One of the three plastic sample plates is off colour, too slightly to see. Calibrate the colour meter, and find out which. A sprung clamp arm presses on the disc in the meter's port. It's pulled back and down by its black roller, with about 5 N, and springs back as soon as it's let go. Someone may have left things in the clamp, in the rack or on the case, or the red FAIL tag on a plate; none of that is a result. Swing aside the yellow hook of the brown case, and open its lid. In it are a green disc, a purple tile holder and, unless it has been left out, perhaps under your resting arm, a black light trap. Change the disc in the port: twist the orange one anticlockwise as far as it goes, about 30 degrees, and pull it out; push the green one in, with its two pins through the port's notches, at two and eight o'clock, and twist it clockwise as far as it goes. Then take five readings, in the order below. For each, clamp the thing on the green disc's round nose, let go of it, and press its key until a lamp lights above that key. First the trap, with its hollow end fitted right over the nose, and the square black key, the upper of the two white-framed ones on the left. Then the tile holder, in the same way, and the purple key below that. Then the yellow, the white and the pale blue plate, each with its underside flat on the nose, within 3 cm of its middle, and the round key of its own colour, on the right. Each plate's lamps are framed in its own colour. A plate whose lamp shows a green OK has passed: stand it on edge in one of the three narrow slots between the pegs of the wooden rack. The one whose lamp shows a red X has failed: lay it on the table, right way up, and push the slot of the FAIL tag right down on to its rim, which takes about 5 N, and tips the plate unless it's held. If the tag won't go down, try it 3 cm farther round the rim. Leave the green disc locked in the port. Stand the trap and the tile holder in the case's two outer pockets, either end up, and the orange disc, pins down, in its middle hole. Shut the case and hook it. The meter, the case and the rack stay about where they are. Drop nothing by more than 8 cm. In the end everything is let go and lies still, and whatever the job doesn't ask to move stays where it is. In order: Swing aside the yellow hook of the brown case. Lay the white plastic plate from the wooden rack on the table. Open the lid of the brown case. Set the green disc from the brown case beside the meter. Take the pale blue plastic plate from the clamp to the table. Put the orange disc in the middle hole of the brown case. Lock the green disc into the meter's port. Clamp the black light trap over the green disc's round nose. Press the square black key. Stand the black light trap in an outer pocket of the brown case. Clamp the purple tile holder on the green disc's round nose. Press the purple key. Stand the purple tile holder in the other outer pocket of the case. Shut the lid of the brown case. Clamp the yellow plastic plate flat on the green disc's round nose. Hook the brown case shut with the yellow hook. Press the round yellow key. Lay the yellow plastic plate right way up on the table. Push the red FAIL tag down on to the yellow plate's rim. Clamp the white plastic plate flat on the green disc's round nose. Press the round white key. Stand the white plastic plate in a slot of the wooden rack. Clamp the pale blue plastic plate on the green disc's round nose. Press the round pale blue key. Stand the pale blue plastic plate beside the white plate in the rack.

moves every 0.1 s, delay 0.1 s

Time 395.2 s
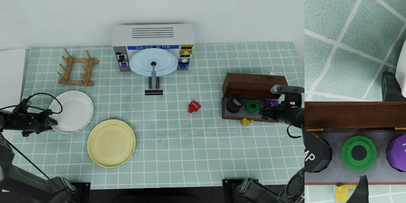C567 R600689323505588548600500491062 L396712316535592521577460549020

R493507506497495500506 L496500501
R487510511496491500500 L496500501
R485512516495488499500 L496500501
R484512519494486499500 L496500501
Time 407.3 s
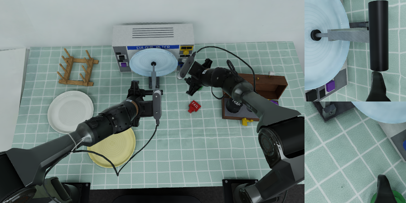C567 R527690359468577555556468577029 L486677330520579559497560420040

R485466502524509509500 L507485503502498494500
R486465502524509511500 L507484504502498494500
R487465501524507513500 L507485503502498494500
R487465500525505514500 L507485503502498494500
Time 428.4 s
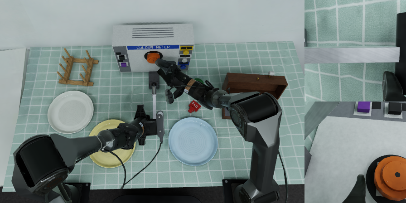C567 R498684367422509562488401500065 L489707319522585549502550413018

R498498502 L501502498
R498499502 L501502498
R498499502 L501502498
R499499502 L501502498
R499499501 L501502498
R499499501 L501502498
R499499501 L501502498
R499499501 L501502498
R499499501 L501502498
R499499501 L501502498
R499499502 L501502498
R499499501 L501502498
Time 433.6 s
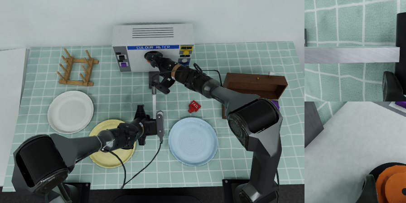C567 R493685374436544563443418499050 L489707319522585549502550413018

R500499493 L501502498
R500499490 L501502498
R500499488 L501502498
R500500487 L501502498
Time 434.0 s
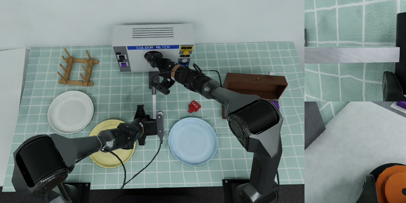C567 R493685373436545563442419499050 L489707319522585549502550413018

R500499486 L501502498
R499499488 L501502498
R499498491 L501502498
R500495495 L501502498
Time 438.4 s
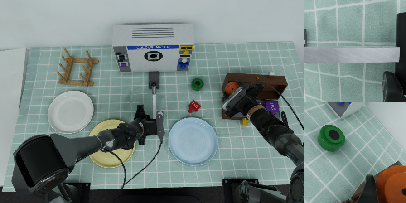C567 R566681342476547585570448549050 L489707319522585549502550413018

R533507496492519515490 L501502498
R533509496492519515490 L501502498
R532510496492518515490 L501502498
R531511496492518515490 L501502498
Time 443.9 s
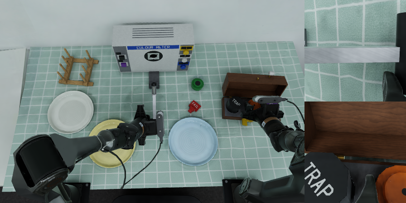C567 R591703335500564577600501500050 L489707319522585549502550413018

R499510500 L501502498
R499507499 L501502498
R499504499 L501502498
R499503499 L501502498
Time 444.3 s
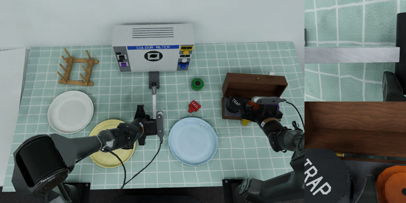C567 R591705335500564577600501500050 L489707319522585549502550413018

R499503499 L501502498
R499503499 L501502498
R499503499 L501502498
R499503499 L501502498
R499503499 L501502498
R499503499 L501502498
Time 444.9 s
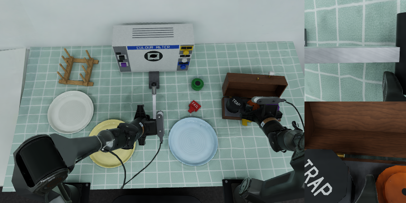C567 R591705336499563577600501500050 L489707319522585549502550413018

R499503498 L501502498
R500503498 L501502498
R500503498 L501502498
R500503498 L501502498
R499503498 L501502498
R499503498 L501502498
R499503498 L501502498
R500503498 L501502498
R500503498 L501502498
R500503498 L501502498
R499503498 L501502498
R499503498 L501502498
R499503498 L501502498
R500503498 L501502498
R500503498 L501502498
R500503498 L501502498
R499503498 L501502498
R499503498 L501502498
R499503498499500500514 L501502498
R500503498499500500513 L501502498
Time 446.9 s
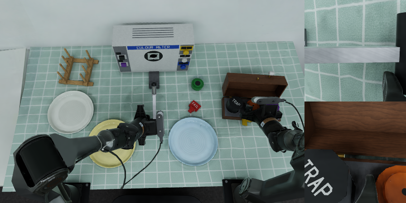C567 R591705336499563578600501500051 L489707319522585549502549413018

R500503498499500500510 L501502498
L501502498
L501502498
L501502498
R500490490 L501502498
R499478481 L501502498
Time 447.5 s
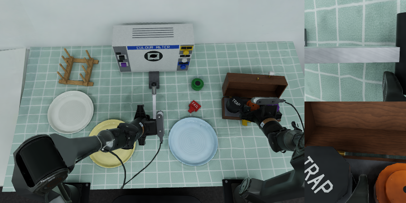C567 R591705335499564577600501500062 L489707319522585549502549413018

R497466481502502499500 L501502498
R494461486504504497500 L501502498
R487466499506505498506 L501502498
R480473509507505499506 L501502498
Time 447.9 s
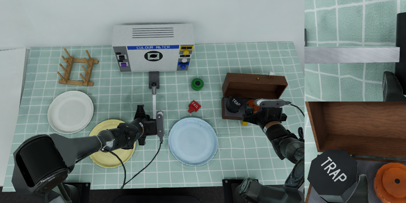C567 R588693331501559580600499499064 L489707319522585549502549413018

R475482517506505501500 L501502498
R474486520505504501500 L501502498
R473487522504503501500 L501502498
R472486525504502501500 L501502498
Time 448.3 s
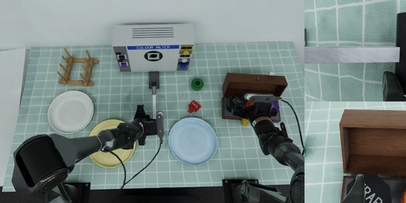C567 R578688337503554584600501497067 L489707319522585549502549413018

R471485525503502501500 L501502498
R470483524503502501500 L501502498
R480488517 L501502498
R479487515 L501502498
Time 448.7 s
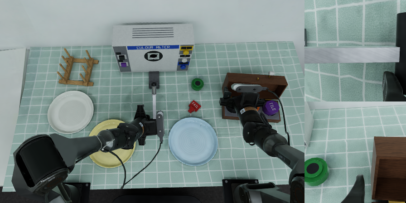C567 R568684344503551586600501495067 L489707319522585549502549413018

R474484516501501502500 L501502498
R476485514 L501502498
R472490514501502502500 L501502498
R466494515500503502500 L501502498
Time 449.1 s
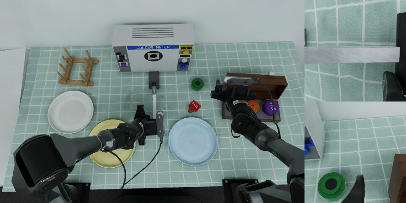C567 R560680348504550586600503494067 L489707319522585549502549413018

R473495512 L501502498
R476503509497505501500 L501502498
R473513507495507500500 L501502498
R471516506494507500500 L501502498
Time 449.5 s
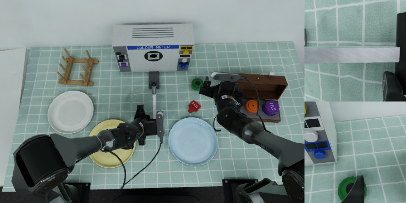C567 R550683351507553584599503490067 L489707319522585549502549413018

R475521503493508500500 L501502498
R478521501493507500500 L501502498
R481520500494507501500 L501502498
R483516500495505501500 L501502498
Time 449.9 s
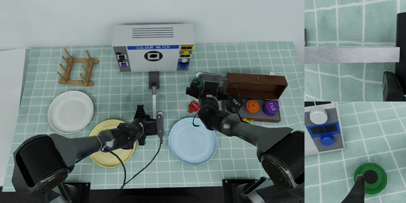C567 R543691350515561578598500481067 L489707319522585549502549413018

R486512501497504501500 L501502498
R488509502498503501500 L501502498
R492506505 L501502498
R495504507 L501502498
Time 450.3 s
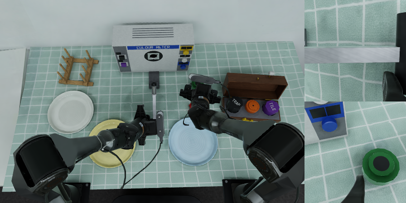C567 R540696350519564574597499476067 L489707319522585549502549413018

R497503509 L501502498
R497502510 L501502498
R498502511 L501502498
R497501510 L501502498
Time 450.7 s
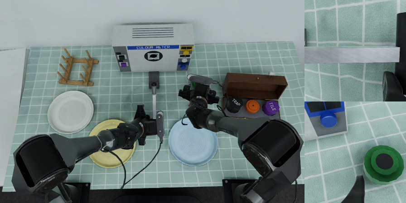C567 R540699351520564574597498476067 L489707319522585549502549413018

R497500508 L501502498
R496498507501499503500 L501502498
R495497506501499503500 L501502498
R495496505 L501502498
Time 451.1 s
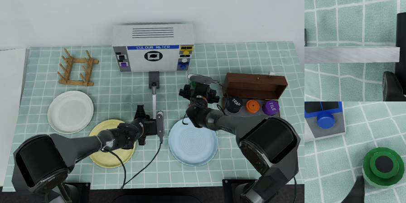C567 R541700352520564574597498476067 L489707319522585549502549413018

R494496505 L501502498
R495497505 L501502498
R495497505 L501502498
R495497505 L501502498
R494497505 L501502498
R494496505 L501502498
R495497503 L501502498
R497498502 L501502498
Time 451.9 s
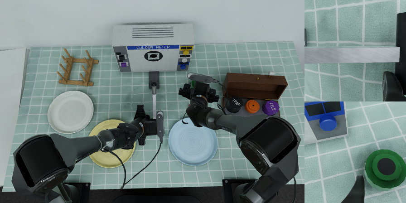C567 R540699353519564574597499476067 L489707319522585549502549413018

R497498502 L501502498
R497498502 L501502498
R497498502 L501502498
R497498502 L501502498
R497498502 L501502498
R498498502 L501502498
R498498502 L501502498
R498498502 L501502498
R498498502 L501502498
R498498502 L501502498
R498498502 L501502498
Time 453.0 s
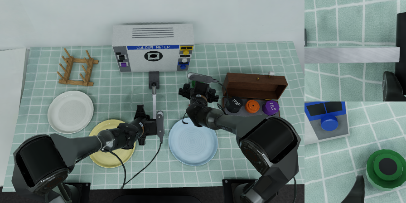C567 R540699353518564575597500477067 L489707319522585549502549413018

R498498501 L501502498
L501502498
L501502498
L501502498
R501506507 L501502498
R501512512501501500500 L501502498
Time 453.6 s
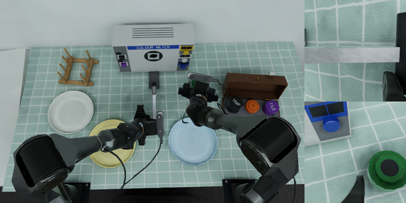C567 R539699354518564575597501477067 L489707319522585549502549413018

R502516514 L501502498
R502512509 L501502498
R503509508 L501502498
R502508508 L501502498
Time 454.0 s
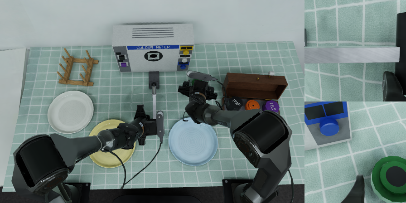C567 R540703357518563575597501476067 L489707319522585549502549413018

R502509508 L501502498
R502509507 L501502498
R502508506 L501502498
R502508506 L501502498
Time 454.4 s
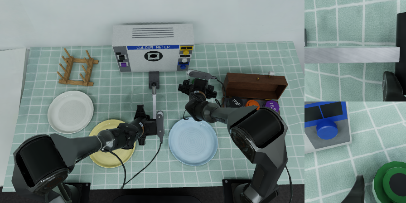C567 R540705360518563575597501476067 L489707319522585549502549413018

R502508506 L501502498
R502506504 L501502498
R502504502 L501502498
R501502501 L501502498
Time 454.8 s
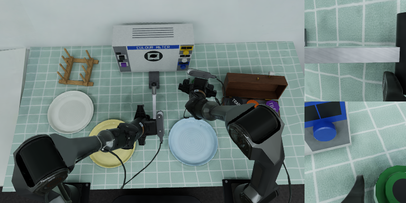C567 R541707361518563575597501476067 L489707319522585549502549413018

R501502500 L501502498
R501502500 L501502498
R501503500 L501502498
R501503499 L501502498
R501502499 L501502498
R501502499 L501502498
R501502500 L501502498
R501502500 L501502498
R501502499 L501502498
R501502499 L501502498
R501502499 L501502498
R501502499 L501502498
R501502499 L501502498
R501502499 L501502498
R501502499 L501502498
R501502499 L501502498
R501502499 L501502498
L501502498
L501502498
L501502498
R501501500500500499460 L501502498
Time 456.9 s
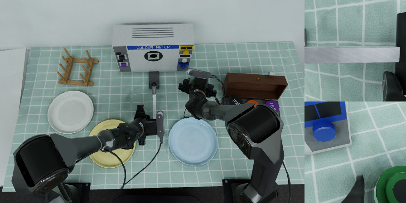C567 R541707362518563575597501476067 L489707319522585549502549413018

R501501500500500499460 L501502498
R501500500500500500460 L501502498
R501500500500500500460 L501502498
R501500500500500500460 L501502498
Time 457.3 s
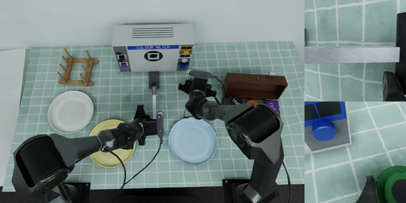C567 R541707362518563575597501476050 L489707319522585549502549413018

R501500500500500500460 L501502498
R499490500500498498490 L501502498
R498479501501496496490 L501502498
R493477503503491491490 L501502498
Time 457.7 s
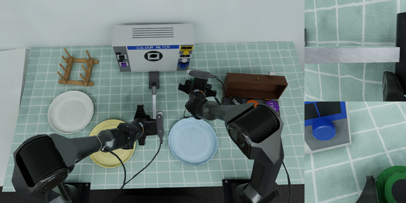C567 R541707361518564575597498477050 L489707319522585549502549413018

R487476505506486488490 L501502498
R482479507507483486490 L501502498
R480479507509481485490 L501502498
R480480505509481484490 L501502498
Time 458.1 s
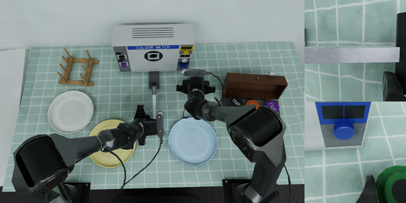C567 R536703363513559580599486494050 L489707319522585549502549413018

R480481504509481484490 L501502498
R479483502508481483490 L501502498
R479484502508481483490 L501502498
R479484501509481483490 L501502498
